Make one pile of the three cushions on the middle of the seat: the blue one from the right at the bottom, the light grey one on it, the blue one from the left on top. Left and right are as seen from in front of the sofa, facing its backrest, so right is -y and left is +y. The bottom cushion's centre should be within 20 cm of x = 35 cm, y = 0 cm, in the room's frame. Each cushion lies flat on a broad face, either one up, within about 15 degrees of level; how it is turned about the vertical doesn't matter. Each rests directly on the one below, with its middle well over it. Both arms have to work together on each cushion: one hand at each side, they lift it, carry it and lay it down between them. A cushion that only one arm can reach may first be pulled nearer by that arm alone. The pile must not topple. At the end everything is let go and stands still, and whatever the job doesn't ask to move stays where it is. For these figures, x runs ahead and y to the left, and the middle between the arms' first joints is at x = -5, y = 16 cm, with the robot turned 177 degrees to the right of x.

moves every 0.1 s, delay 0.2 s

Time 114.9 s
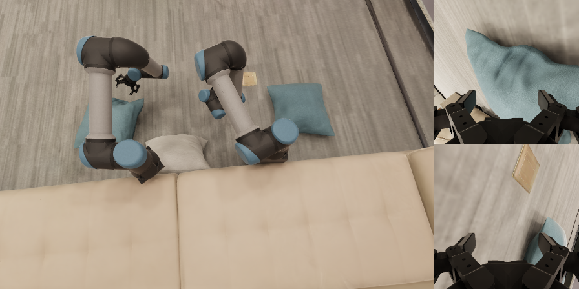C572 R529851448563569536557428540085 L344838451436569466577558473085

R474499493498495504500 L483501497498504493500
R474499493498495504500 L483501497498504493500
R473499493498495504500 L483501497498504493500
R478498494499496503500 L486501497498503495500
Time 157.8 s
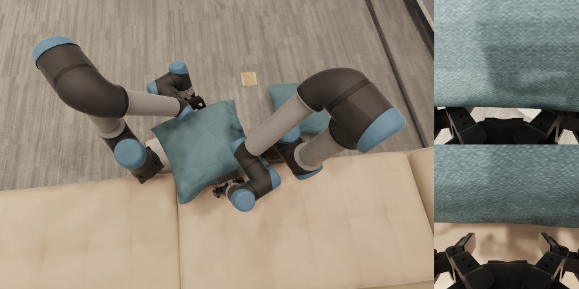C572 R513769287483593532591502542085 L474772370517590460410498457085

R508500482504499504500 L509489475502499503500
R509501482504499504500 L509489475502499503500
R506500486503499503500 L507491479
R507500486503499503500 L506492479502499502500
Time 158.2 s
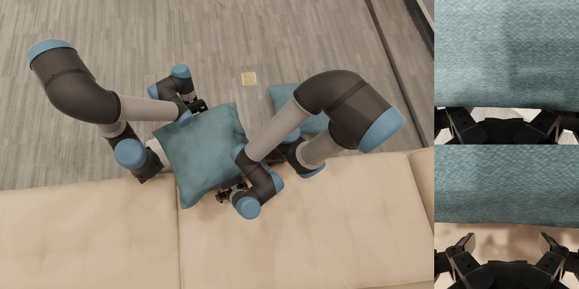C572 R516770282480592534590504543085 L476770366515591462410497457085

R507500486503498503500 L506492478502499502500
R508501485503498504500 L506491477502499503500
R509501484504498504500 L506490475502499503500
R509501484504498504500 L506490475502499503500
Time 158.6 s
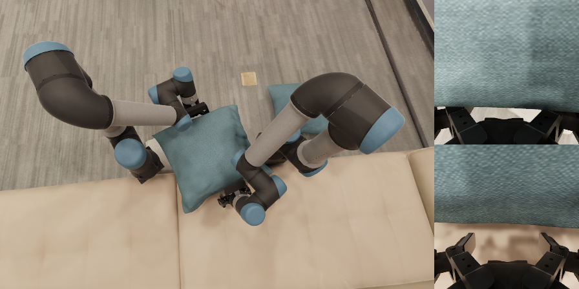C572 R518770278478591536590505544085 L478767361513593465411496455085

R509501483504498504500 L506490474502499503500
R509501483504498504500 L506490474502498503500
R510501483504497504500 L506490474502498503500
R507501487503498503500 L504492478501499502500
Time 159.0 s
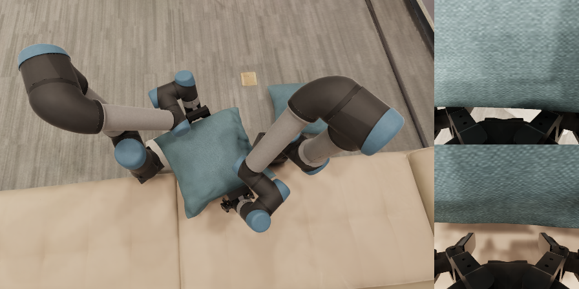C572 R521771274475589537589506545085 L479765356511594467412494454085

R507501487503497503500 L504492478501498502500
R507501488503497503500 L503492477501498502500
R508501487503497504500 L503492476502498503500
R509501486503497504500 L503492475502498503500
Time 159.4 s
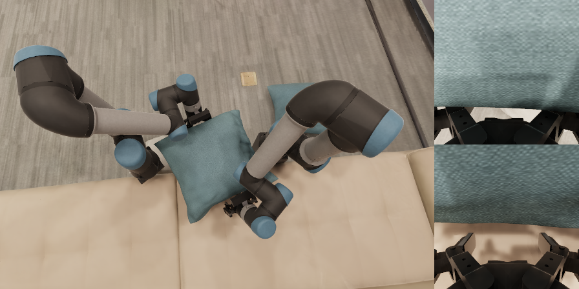C572 R523771270472588539588507547085 L480763351510594469413493452085

R510501485503497504500 L504492474502497503500
R510501485503496504500 L504491473502497503500
R510501485503496504500 L504491473502497503500
R510501485503496504500 L503491473502497503500
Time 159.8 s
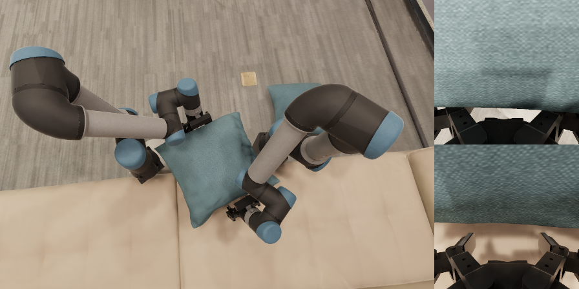C572 R526772266469587539586508550085 L481761346508595471414492449085

R507501488503497503500 L503493478
R507501489503497503500 L502493477501498502500
R507501489503497503500 L502494477501498502500
R507501488503496503500 L501493475501497502500
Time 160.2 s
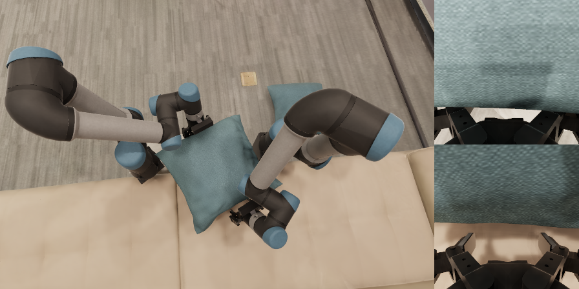C572 R529772263466585540585509552085 L482759341507596473416491447085

R508501487503496503500 L501493474501497502500
R508501487503495504500 L501493473501496502500
R509501487503495504500 L501493472501496502500
R509501487503495504500 L501493472501496502500
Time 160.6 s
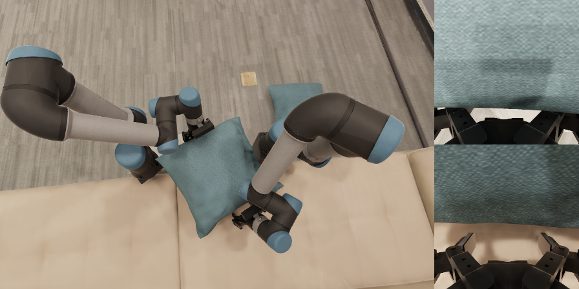C572 R531773260463584540583510555085 L482758336506597475418490444085

R509501487503495504500 L501492472501496502500
R507500490503496503500 L501494477501497502500
R506500490503496503500 L501494477501497502500
R506500490503496503500 L500494477501497501500
